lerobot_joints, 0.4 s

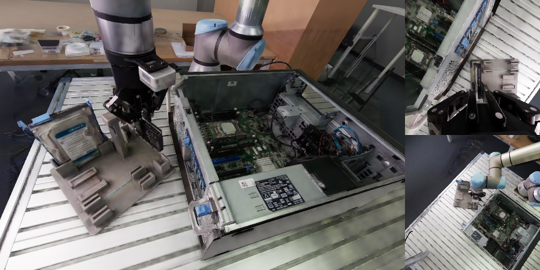R joints 37 -87 119 -122 -90 96, 376 -279 128, 0 0 -100, 52 -85 0, 16. Camera 688 -268 414, -64 28 -72, 29 95 12
{"j1.pos": 37.0, "j2.pos": -87.2, "j3.pos": 119.4, "j4.pos": -122.1, "j5.pos": -90.3, "j6.pos": 96.1, "grip.pos": 18}

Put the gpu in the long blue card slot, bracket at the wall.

{"j1.pos": 37.0, "j2.pos": -87.9, "j3.pos": 118.8, "j4.pos": -121.0, "j5.pos": -90.3, "j6.pos": 96.2, "grip.pos": 0}
